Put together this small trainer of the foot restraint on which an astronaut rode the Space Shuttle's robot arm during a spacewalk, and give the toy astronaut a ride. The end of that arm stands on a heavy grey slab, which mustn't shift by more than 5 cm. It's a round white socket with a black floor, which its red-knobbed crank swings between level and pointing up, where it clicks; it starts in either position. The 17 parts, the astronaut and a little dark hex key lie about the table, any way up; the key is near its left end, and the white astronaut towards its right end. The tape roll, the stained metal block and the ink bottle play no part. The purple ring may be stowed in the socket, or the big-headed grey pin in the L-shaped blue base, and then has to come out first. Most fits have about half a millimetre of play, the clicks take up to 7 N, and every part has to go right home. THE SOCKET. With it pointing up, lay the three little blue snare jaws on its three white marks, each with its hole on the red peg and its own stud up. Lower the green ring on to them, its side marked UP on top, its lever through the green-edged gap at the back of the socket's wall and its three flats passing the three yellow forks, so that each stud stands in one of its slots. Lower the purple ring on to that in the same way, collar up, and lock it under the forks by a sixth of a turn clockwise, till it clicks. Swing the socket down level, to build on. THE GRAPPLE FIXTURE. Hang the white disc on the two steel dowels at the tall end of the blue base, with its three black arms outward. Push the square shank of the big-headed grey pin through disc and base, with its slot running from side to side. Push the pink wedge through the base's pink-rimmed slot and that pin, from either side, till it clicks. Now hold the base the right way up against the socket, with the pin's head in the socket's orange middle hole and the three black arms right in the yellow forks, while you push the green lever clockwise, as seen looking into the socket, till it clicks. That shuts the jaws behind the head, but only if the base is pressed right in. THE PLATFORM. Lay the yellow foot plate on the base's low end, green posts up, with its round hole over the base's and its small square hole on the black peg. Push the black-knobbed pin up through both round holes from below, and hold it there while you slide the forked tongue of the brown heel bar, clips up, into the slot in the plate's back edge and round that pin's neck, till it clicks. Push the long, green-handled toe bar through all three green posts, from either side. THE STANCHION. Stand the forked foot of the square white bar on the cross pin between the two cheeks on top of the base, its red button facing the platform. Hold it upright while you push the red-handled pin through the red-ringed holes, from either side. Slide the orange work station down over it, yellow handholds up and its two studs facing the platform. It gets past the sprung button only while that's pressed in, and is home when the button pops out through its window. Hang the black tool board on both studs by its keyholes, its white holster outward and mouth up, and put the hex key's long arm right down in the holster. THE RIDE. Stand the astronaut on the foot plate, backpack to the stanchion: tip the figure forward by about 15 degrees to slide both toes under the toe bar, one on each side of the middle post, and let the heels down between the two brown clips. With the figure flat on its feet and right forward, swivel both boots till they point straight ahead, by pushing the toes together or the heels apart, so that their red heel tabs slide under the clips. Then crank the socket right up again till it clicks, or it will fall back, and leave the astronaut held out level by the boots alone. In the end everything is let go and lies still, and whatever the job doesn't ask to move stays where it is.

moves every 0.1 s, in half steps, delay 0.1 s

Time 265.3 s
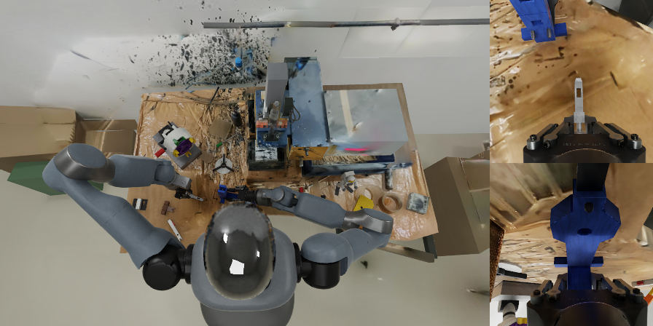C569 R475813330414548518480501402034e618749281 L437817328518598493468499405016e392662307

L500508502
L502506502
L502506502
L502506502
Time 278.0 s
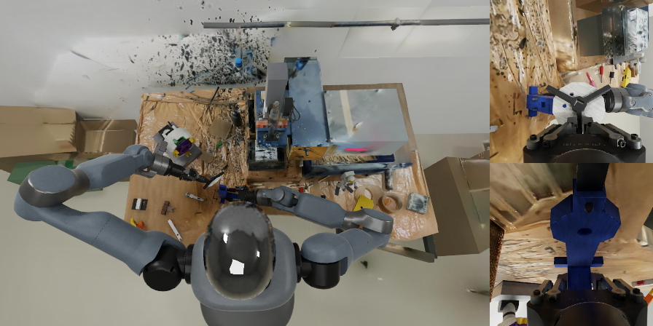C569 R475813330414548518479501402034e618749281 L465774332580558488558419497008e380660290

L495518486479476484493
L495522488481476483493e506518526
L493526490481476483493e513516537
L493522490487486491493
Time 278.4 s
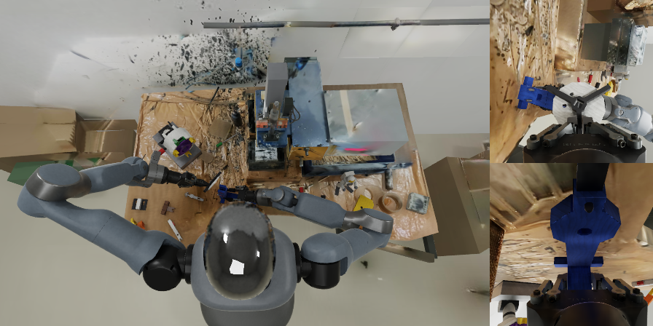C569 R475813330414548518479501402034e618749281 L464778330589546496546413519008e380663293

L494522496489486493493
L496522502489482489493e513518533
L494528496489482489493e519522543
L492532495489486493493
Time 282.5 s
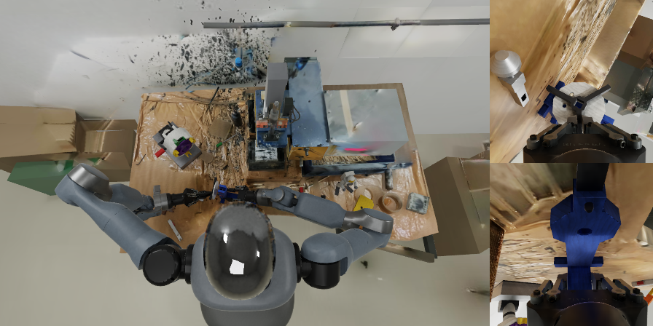C569 R475813330414548518479501402034e618749281 L465801329593525525510414550008e380693305

L502500498e493502492
hold
hold
L504498496
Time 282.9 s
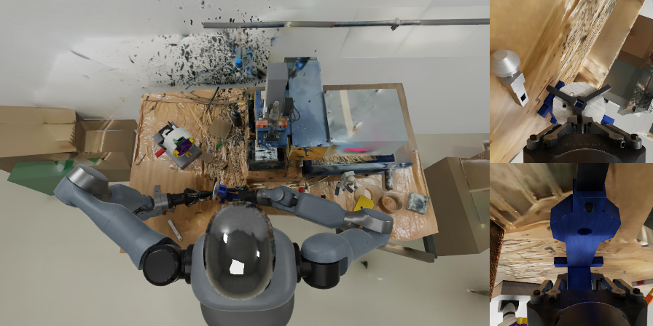C569 R475813330414548518479501402034e618749281 L465801329593525525510414550008e379693304

L508498493500502500493
L504500496
L504500500
L506500500
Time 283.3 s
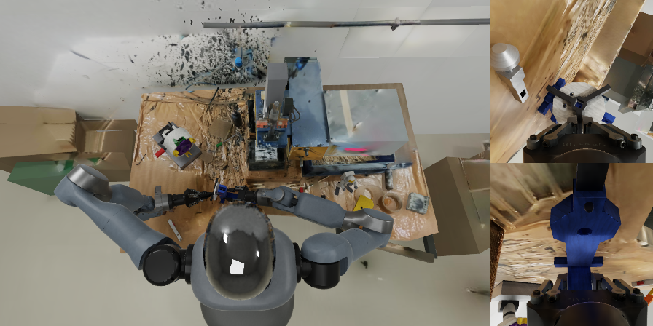C569 R475813330414548518479501402034e618749281 L466801328594525524510414550008e379693304

L508500499e489504485
L508498499e487504483
L508498497
L510498497
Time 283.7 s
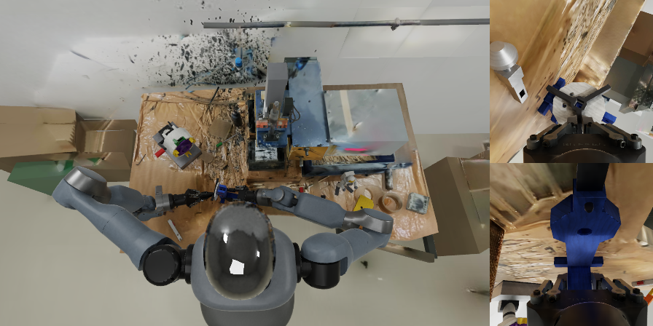C569 R475813330414548518479501402034e618749281 L467801328593526525511414550008e378694302

L510498497
L510498497
L510498497e491504487
L510498497e489506485
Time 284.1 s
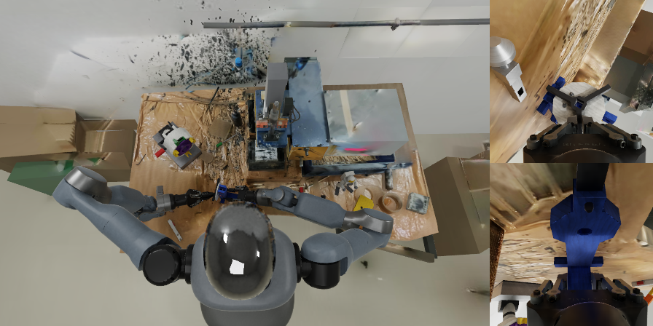C569 R475813330414548518480501402034e618749281 L469801327594526524511414550008e378694302

L506498498
L508498497
L506498498
L508498497
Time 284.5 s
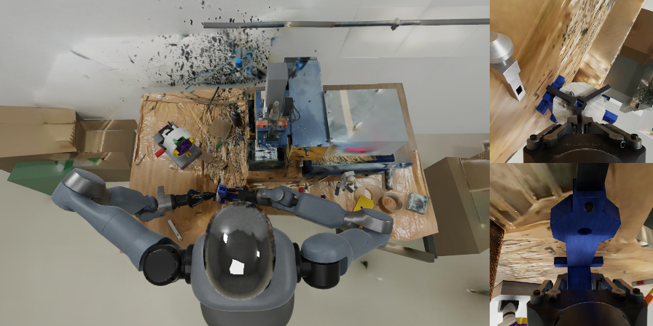C569 R475813330414548518480501402034e618749281 L469801327593526525511414550008e377695301

L506498498
L506498498e493504490
L500500500
hold
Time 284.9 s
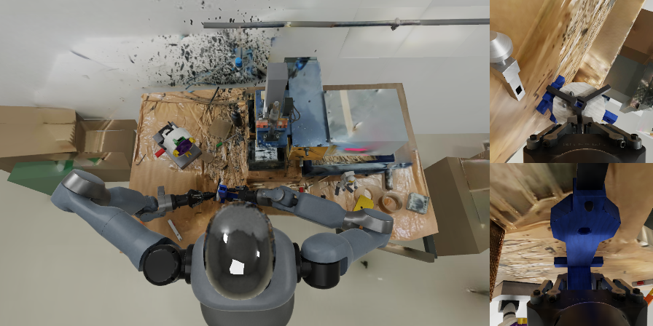C569 R475813330414548518479501402034e618749281 L469801327593526525510414550008e376695300

hold
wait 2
L500500500500500500514
L500500500500500500509
L500500500500498500507
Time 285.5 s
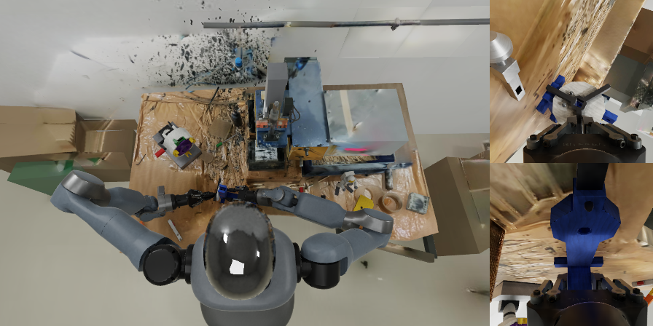C569 R475813330414548518479501402034e618749281 L470801327594525524510414550012e376695300

hold
hold
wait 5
L494498498502502502500
L488498495
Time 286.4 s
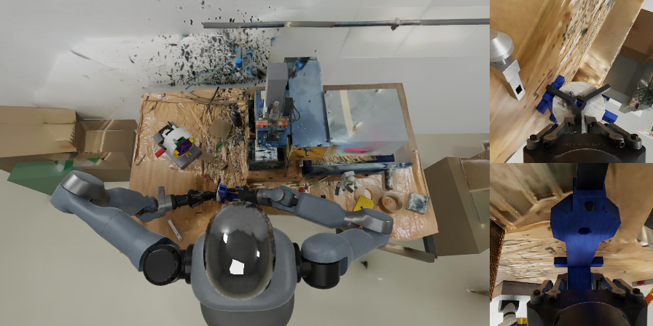C569 R475813330414548518479501402034e618749281 L469801327593526525511414550016e376695299

L486496497502504502500
L486496499
L486494503504502502500
L488496499
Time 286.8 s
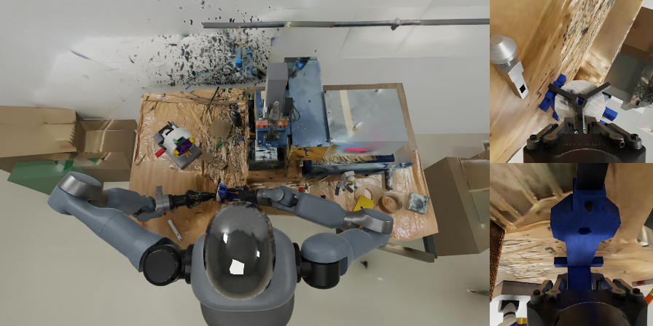C569 R475813330414548518479501402034e618749281 L467801326594527523513413548016e375694298

L490496501
L492496499502502502500
L490496499
L490496501502504502500
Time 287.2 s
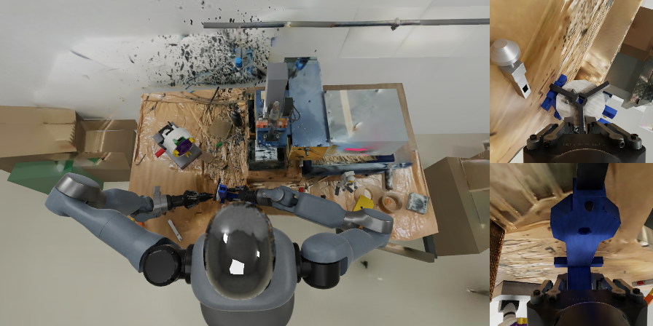C569 R475813330414548518479501402034e618749281 L465801325593527523514413547016e374693297

L490496499
L490496501
L490496499
L490496501502502500500
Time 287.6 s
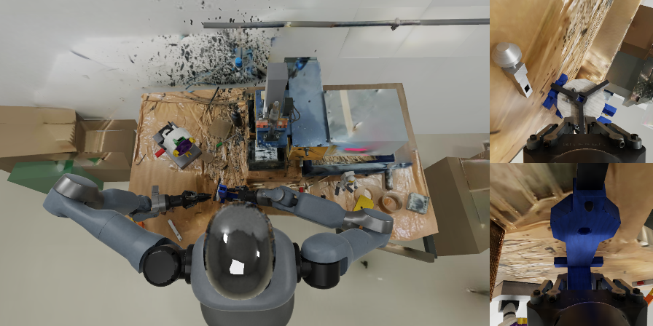C569 R475813330414548518479501402034e618749281 L463800324594528521515413547016e374692296

L490496501
L490496501504502502500
L494498500e507492510
L498498504e509494513
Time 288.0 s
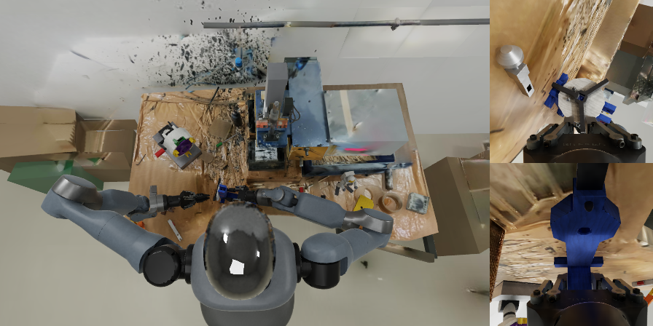C569 R475813330414548518479501402034e618749281 L462800324594528521516412545016e373691295

hold
L498498504
L498498504
hold
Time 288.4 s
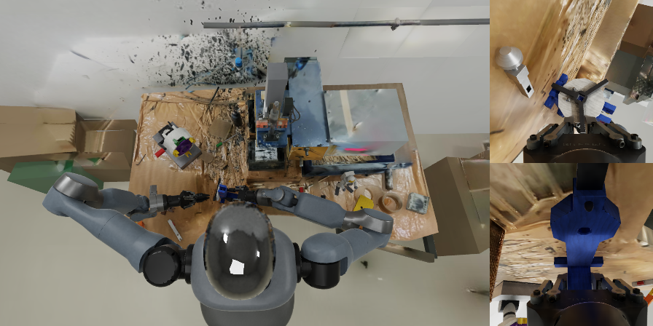C569 R475813330414548518479501402034e618749281 L461800324594528521516412545016e374690297

L496500496508512505514
L491504493517522513514
L490506497523526516510
L491508493523526516500
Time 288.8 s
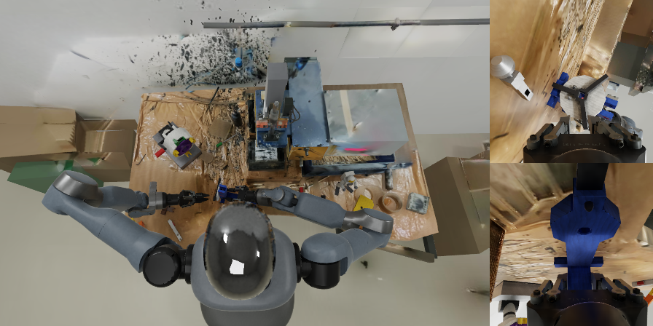C569 R475813330414548518479501402034e618749281 L461800323594532513525410536028e375688298

L490508495523526516500
L488510495523526516500e515474517
L488510497523526516500e515476515
L488508495523526514500
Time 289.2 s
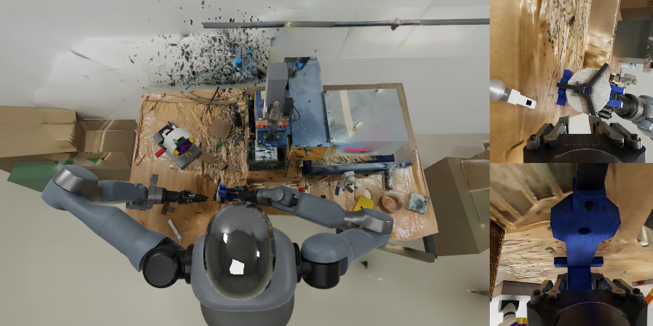C569 R475813330414548518479501402034e618749281 L458802321590543500542410511029e378683300

L486506499525524514500
L484508499525524514500
L486506499525526512500
L486506501525526512500
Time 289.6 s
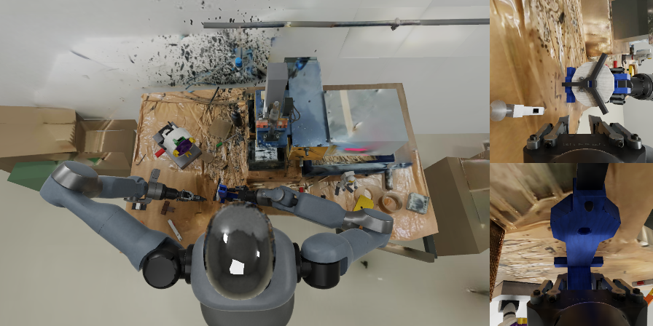C569 R475813330414548518479501402034e618749281 L455804321585552492550415486029e380678302

L484506503525526512500
L484506501525526512500
L482506503525526512500
L482504503525526510500
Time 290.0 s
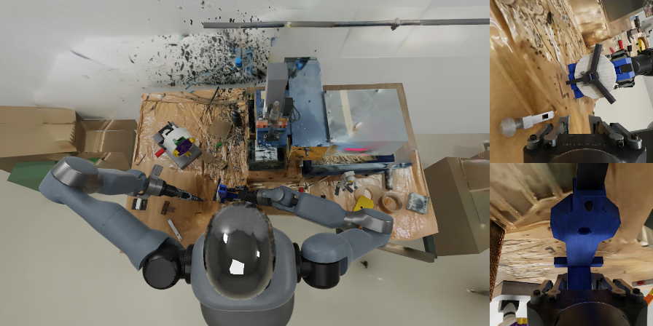C569 R475813330414548518479501402034e618749281 L451805321578561487552425460029e382674302

L483502507525526510500e502484494
L483502507525526510500e499484492
L487498511527526508500
L485500509525528508500
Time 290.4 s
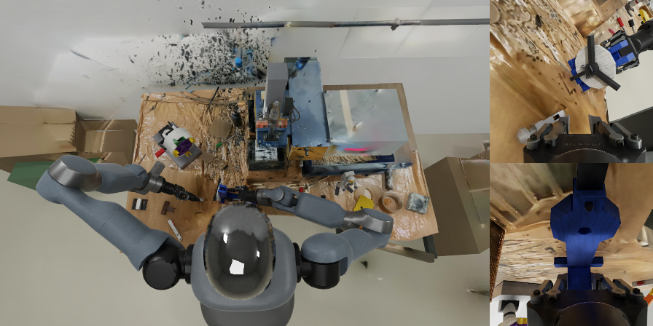C569 R475813330414548518479501402034e618749281 L448806322572568485548436440029e383671302

L483500507525528508500
L483500509525526508500
L483498509523528506500
L483496509523528506500
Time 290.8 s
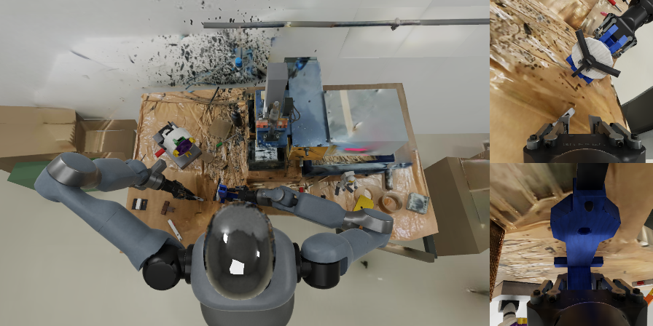C569 R475813330414548518479501402034e618749281 L444806324563576483535453419029e385666302

L481498512525528506500e501484490
L483496509523530506500e499486490
L487494511523530506500
L487492515522530504500
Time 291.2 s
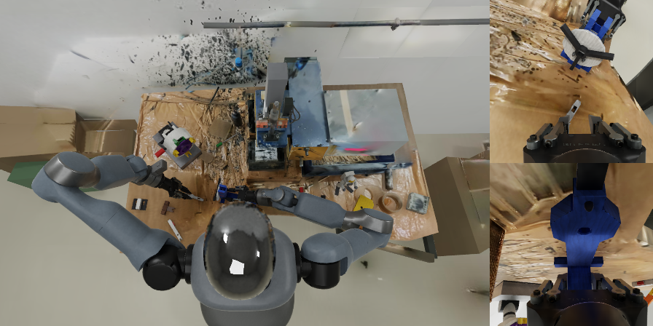C569 R475813330414548518479501402034e618749281 L439806326557581484520467408029e386663301

L485492509520530504500
L481494510521530506500
L492494507512518503500
L492496505510516501500
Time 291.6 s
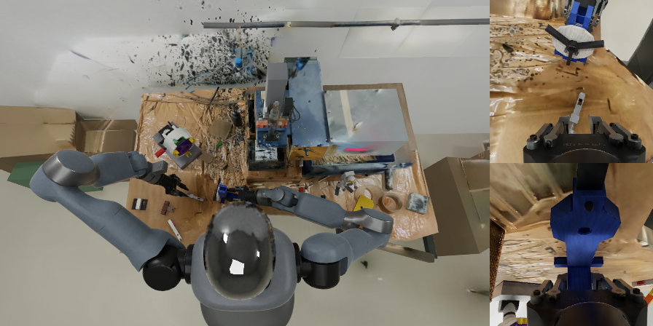C569 R475813330414548518479501402034e618749281 L436804329550585485501482402029e388659301

L488496503512522503500
L488494505512520503500
L492494505510518503500e495494490
L490496503510518503500e495496490
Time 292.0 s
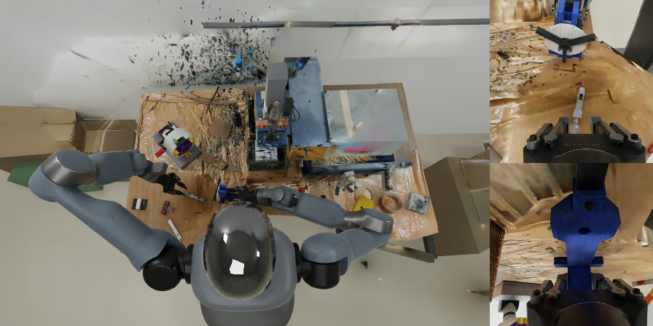C569 R475813330414548518479501402034e618749281 L433804330546587485488490401029e388658300

L494494506510518501500
L494494504508514501500
L498502502504508502500
L502506498502506500500
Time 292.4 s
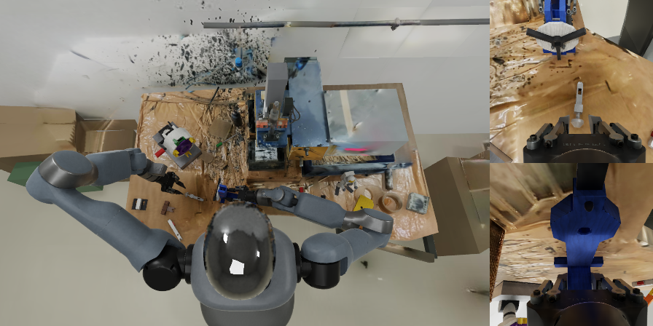C569 R475813330414548518479501402034e618749281 L432803331543589486477495403029e388657299

L504510496502506500500
L504510498
L506510498502504500500
L504512498502506502500
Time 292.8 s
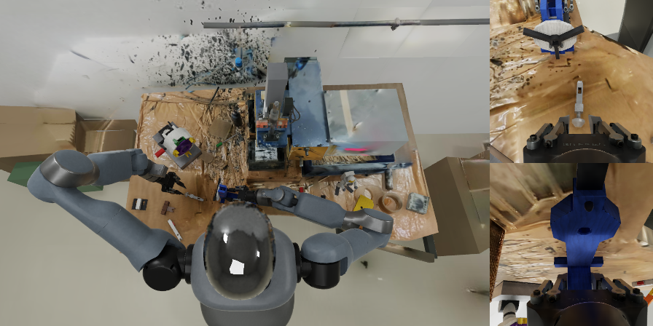C569 R475813330414548518479501402034e618749281 L432805331542589486474497403029e388657300

L506510496502506502500
L506510496502506500500
L506510496
L504512498500504500500
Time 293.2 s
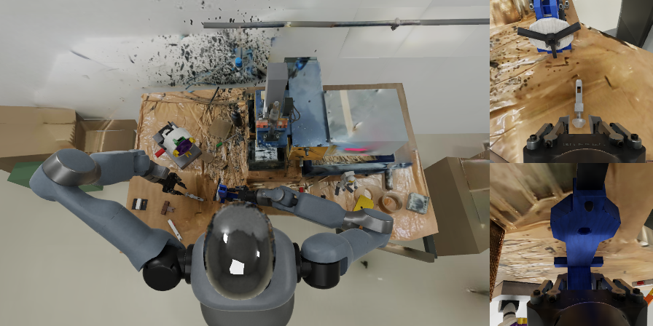C569 R475813330414548518479501402034e618749281 L432806330541590486471499404029e389658301

L502510500502506502500
L502506500
L502502498e494506496
L502502496e494506496
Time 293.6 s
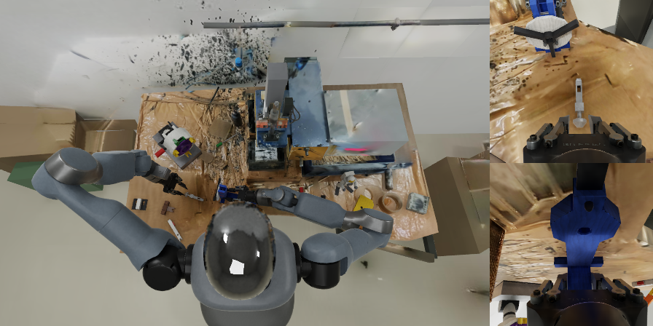C569 R475813330414548518479501402034e618749281 L432808331540590486468499405029e389659302

L504502496
hold
hold
hold
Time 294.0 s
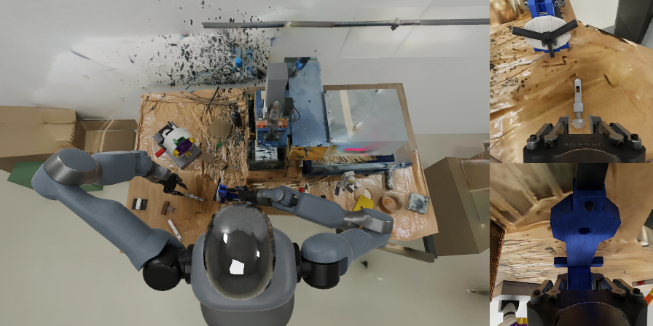C569 R475813330414548518479501402034e618749281 L433808330540590486468499405029e389659302

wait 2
L502508498
L506516496500498498500
L508518495
L506516496
L504512500
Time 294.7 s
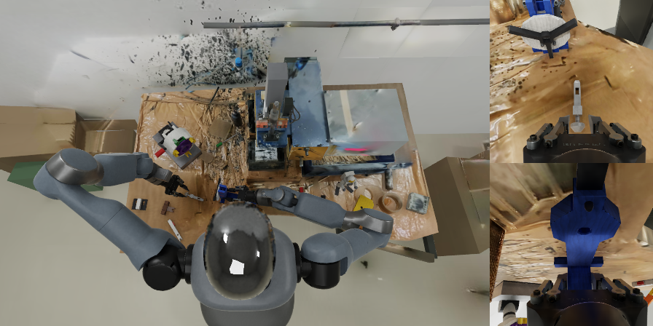C569 R475813330414548518479501402034e618749281 L434811329541590486469499405029e388662303

L504512500
L504512500
L504512500
L502510500
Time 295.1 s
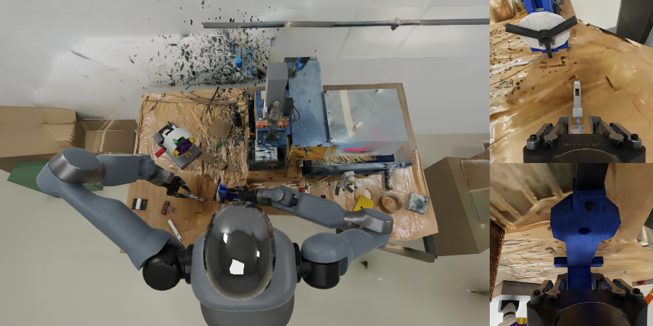C569 R475813330414548518479501402034e618749281 L435813329541590486469499405029e388663304

L502508502
L502508502
L502508502
L502508502
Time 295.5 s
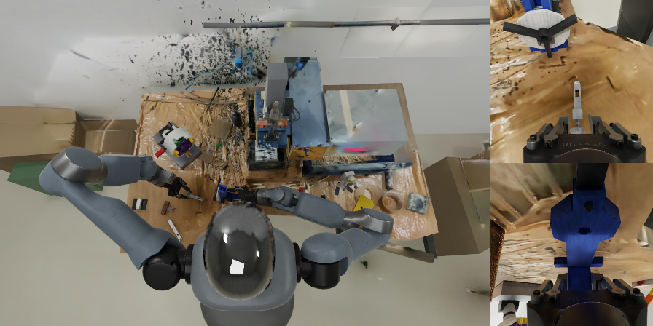C569 R475813330414548518479501402034e618749281 L436815328541590486469499405029e388664305

L500508502
L500508502e494510500
L502508502
L502508500
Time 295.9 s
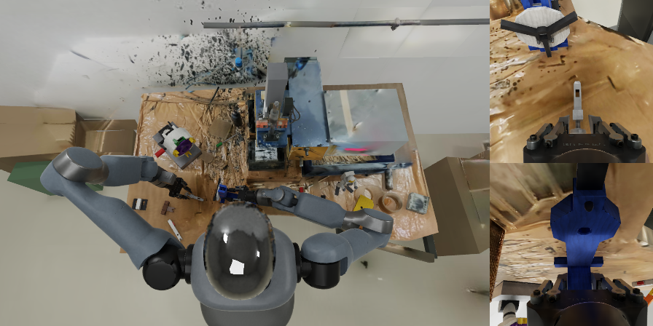C569 R475813330414548518479501402034e618749281 L437816328541590486469499405029e388666306

L502508500
L500508502
L500506502
L500504502
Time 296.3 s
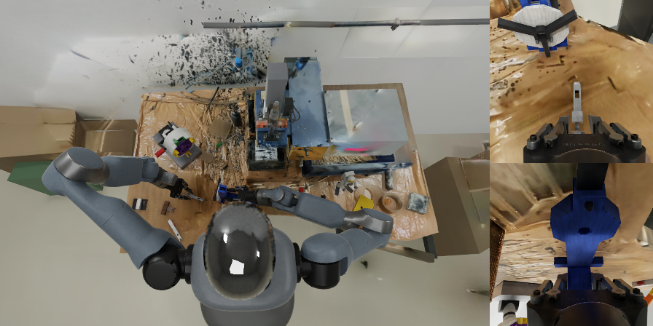C569 R475813330414548518479501402034e618749281 L438818328541590486469499405029e388667306

hold
hold
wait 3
L498500502500500498470
L498500502500500498470
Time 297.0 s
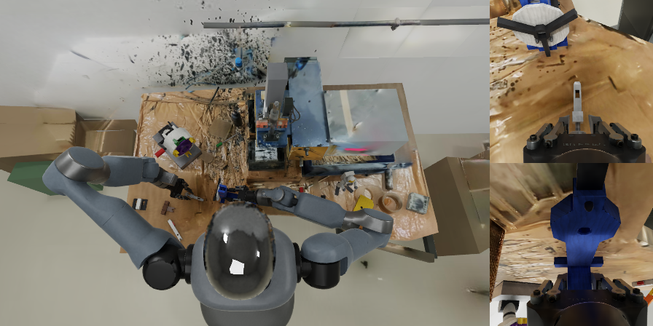C569 R475813330414548518479501402034e618749281 L438818328542590486469499405025e388667307

L498500500500500500480
L500500498500500500484
L500500500500500500484
L500500500498500500484
hold
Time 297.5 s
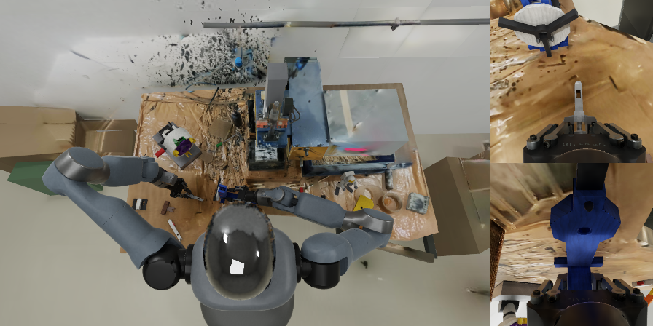C569 R475813330414548518479501402034e618749281 L438818328542590486469499405016e388668306

hold
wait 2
R500498500 L500488496502500500490
R500496500 L499478492506500498490
R500496500 L503470492508500497490
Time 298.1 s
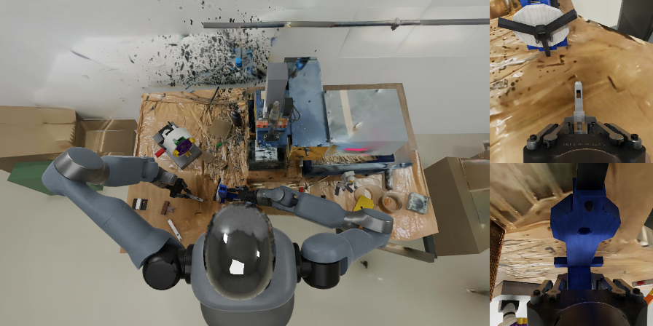C569 R475813330414548518479501402034e618749281 L437816328542590487469501405016e387666305

R500494502 L505468490506500498490
R500494502 L507468491506500498490
R500492502 L505470492506500498490
R500492504e503488512 L504474494506500498490
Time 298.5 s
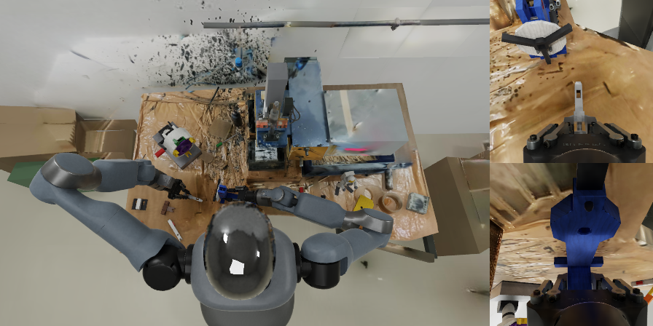C569 R474813329414549518480500402034e618749281 L438811326543590491469505405016e384662298

R500492504e505488514 L505476488512500495490e472490450
R500490504 L507480481518500495490e463494435
R500490502 L512480475519498492490
R500490504 L512480479517500493490
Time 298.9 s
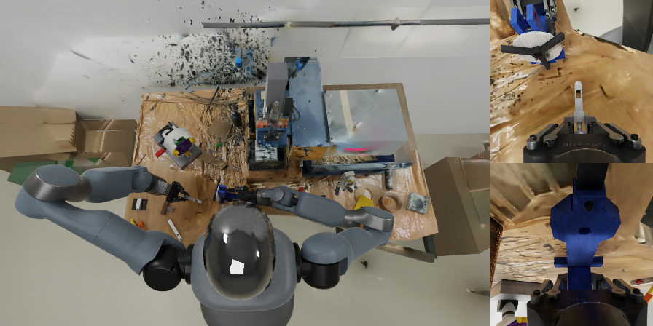C569 R474812329414548518480500402034e619748282 L438808323545589499469515406016e380660289

R502490506 L510480477519500492490
R502488506 L511478481525500490490
R502488506 L512478479523498490490
R500486504 L513476481525498490490
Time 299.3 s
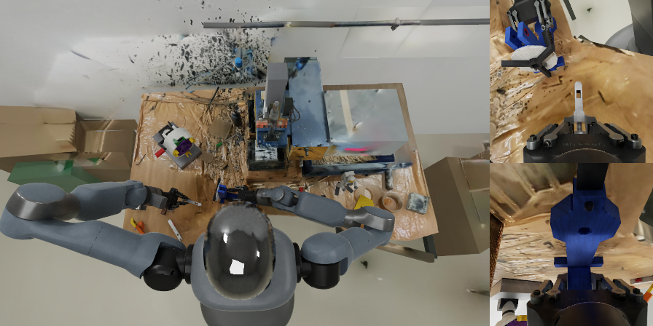C569 R474811329414549518480500402034e619747282 L439804319550586513470531410016e375659277

R500484506 L513476481533500487490
R500488506 L511484485519500492490
R500488506 L509486489519498492490
R502486504 L508480497531500490490
